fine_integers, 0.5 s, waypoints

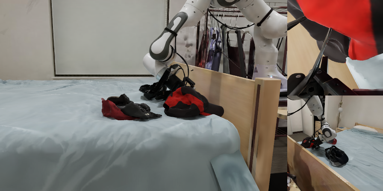R 456 115 40, -57 61 -56, 38 -41 -83, 77. Camera 877 1211 304, -16 -97 -20, -99 16 0
45635,11519,4024,-20409,-8049,4294,7700

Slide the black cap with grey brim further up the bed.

45921,10832,5041,-21318,-8252,4009,7639
